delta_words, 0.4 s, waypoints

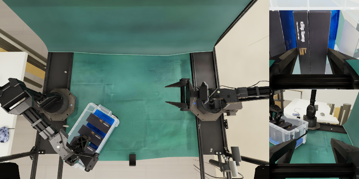R 150 755 171, -100 0 0, 0 -15 99, 65. L -291 941 -82, -2 100 1, -51 0 -86, 51. Camera 1058, -1 97 25, 100 1 0

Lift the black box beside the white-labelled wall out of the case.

R right 0 L right 10 up 171 away 1 tipnear 2 ccw 1 tipright 2 close 41
